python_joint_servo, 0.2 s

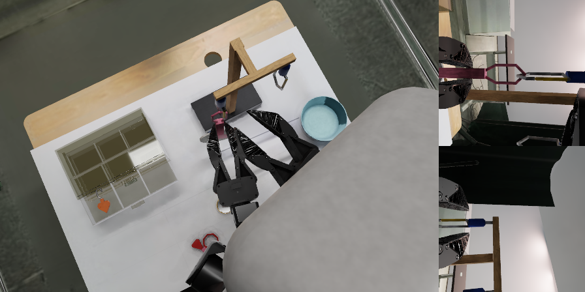R joints 32 -24 31 -98 7 -50 -14, 280 -46 365, 86 43 26, 45 -89 0, 34. L joints 10 15 -56 -75 -3 -34 47, 322 -19 213, 98 -21 -4, -21 -98 0, 17. Camera 157 65 1023, 16 -8 -98, -44 -90 0
right.servo_j([0.552, -0.410, 0.535, -1.708, 0.116, -0.879, -0.248])
right.gripper.move(0.034)
left.servo_j([0.178, 0.258, -0.971, -1.307, -0.045, -0.592, 0.815])
left.gripper.move(0.017)

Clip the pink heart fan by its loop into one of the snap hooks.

right.servo_j([0.551, -0.410, 0.534, -1.705, 0.117, -0.880, -0.249])
left.servo_j([0.153, 0.262, -1.004, -1.290, -0.037, -0.600, 0.836])
left.gripper.move(0.014)
